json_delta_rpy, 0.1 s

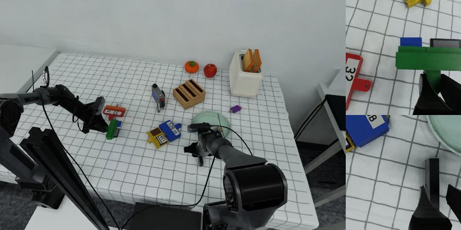R 241 -227 39, 32 7 -95, 24 -97 1, 32. L 269 192 71, -1 -56 -83, -99 -14 11, 20. Camera -158 -172 766, 61 9 -78, 16 -99 1

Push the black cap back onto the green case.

{"right": {"position": {"x": 0.1, "y": -0.1, "z": -3.5}}, "left": {"grip": 0.00}}
